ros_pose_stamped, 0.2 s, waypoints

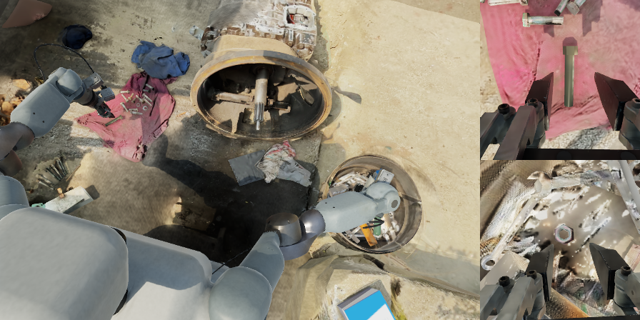R 450 -604 75, 23 -8 -97, -23 -97 2, 35. L 491 467 97, 7 -11 -99, -64 -77 4, 38. Camera 138 -189 1389, 23 6 -97, 27 -96 0
right_pose: {position: {x: 0.4496, y: -0.6037, z: 0.0751}, orientation: {x: 0.986, y: -0.112, z: 0.121, w: 0.025}}
right_gripper: {position: 0.0351}
left_pose: {position: {x: 0.4907, y: 0.4669, z: 0.0971}, orientation: {x: 0.939, y: -0.338, z: 0.054, w: 0.039}}
left_gripper: {position: 0.0378}

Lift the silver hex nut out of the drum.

right_pose: {position: {x: 0.4582, y: -0.5999, z: 0.0518}, orientation: {x: 0.986, y: -0.113, z: 0.123, w: 0.017}}
right_gripper: {position: 0.0347}
left_pose: {position: {x: 0.4909, y: 0.4668, z: 0.0973}, orientation: {x: 0.939, y: -0.338, z: 0.054, w: 0.039}}
left_gripper: {position: 0.0377}
